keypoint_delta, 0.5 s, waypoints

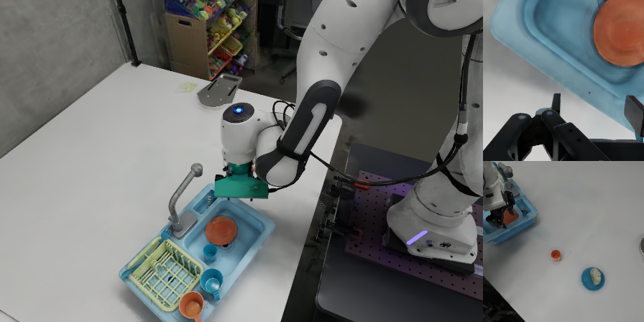R -4 750 488, 1 100 1, -100 1 5, 66. Camera 884, 0 76 65, 100 0 0

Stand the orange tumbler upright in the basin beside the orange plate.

R552510708487500531507499464
